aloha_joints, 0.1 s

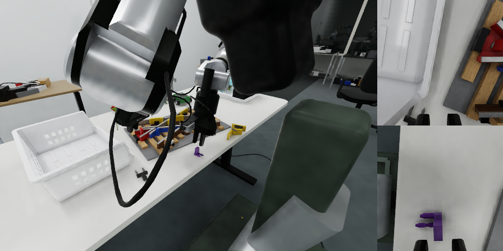R joints -61 -18 99 -98 -29 58 -73, 96 67 52, -3 30 -95, 99 13 1, 25. L joints -3 40 -18 -129 17 84 39, 234 265 142, 25 7 -97, 23 -97 -1, 18. Camera -295 509 447, 62 -62 -48, -70 -71 0
[-0.048, 0.706, -0.316, -2.245, 0.300, 1.467, 0.689, 0.19, -1.072, -0.313, 1.727, -1.707, -0.507, 1.017, -1.281, 0.27]

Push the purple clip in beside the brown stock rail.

[-0.048, 0.706, -0.316, -2.245, 0.300, 1.467, 0.689, 0.19, -1.038, -0.287, 1.717, -1.646, -0.497, 0.995, -1.320, 0.28]
